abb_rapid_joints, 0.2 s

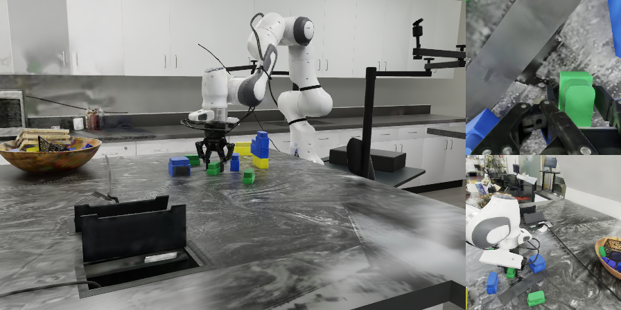R joints 1 12 -3 -126 1 138 -26, 551 -13 14, 0 -1 -100, -38 93 0, 49. Camera 1552 961 325, -73 -65 -18, -67 75 1
MoveAbsJ [1.2,11.8,-2.5,-126.3,0.8,138.1,-25.5], vmax, fine, tool0;
g_MoveTo 49.4;

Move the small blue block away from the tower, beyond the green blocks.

MoveAbsJ [1.2,11.2,-2.5,-126.6,1.0,137.8,-26.6], vmax, fine, tool0;
g_MoveTo 88.4;
